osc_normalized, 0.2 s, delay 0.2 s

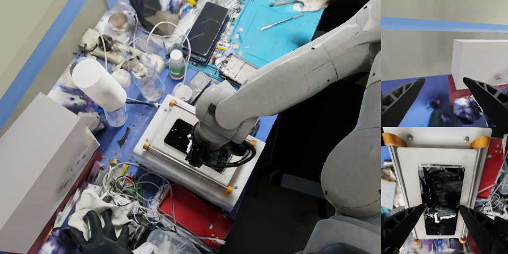R 286 -268 129, 17 0 -99, 5 100 1, 73. L 455 192 222, 95 -17 -26, -17 -99 2, 82. Camera 176 3 1012, 16 -32 -93, -89 -45 0

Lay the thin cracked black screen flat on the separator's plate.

[0.007, 0.002, 0.008, 0.000, 0.000, 0.000, 0.26, 0.000, 0.000, 0.000, 0.000, 0.000, 0.000, -1.00]
